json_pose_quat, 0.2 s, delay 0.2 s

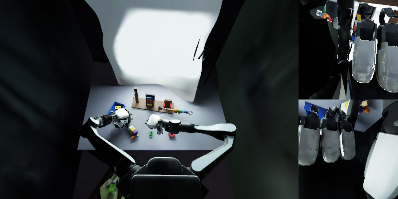R 299 30 102, -48 24 -84, -55 -83 7, 43, tips 42 110 74, 46 41 80, 22 79 11, 36 77 -2, 48 77 -19. L 363 250 25, -40 -49 -77, 75 -66 3, 25, tips 20 -98 80, 21 -47 81, 16 -73 18, 32 -72 8, 49 -71 -4. Camera -127 50 1248, 51 3 -86, 6 -100 0
{"right": {"position": [0.299, 0.030, 0.102], "rotation": [0.046, -0.916, 0.285, 0.279], "gripper": 0.043, "thumb": [0.042, 0.110, 0.074], "index": [0.046, 0.041, 0.080], "middle": [0.022, 0.079, 0.011], "ring": [0.036, 0.077, -0.002], "little": [0.048, 0.077, -0.019]}, "left": {"position": [0.363, 0.250, 0.025], "rotation": [0.152, 0.860, 0.382, -0.301], "gripper": 0.025, "thumb": [0.020, -0.098, 0.080], "index": [0.021, -0.047, 0.081], "middle": [0.016, -0.073, 0.018], "ring": [0.032, -0.072, 0.008], "little": [0.049, -0.071, -0.004]}}

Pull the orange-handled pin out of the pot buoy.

{"right": {"position": [0.289, 0.090, 0.111], "rotation": [0.047, -0.937, 0.254, 0.236], "gripper": 0.039}, "left": {"rotation": [0.152, 0.861, 0.382, -0.301], "gripper": 0.010}}
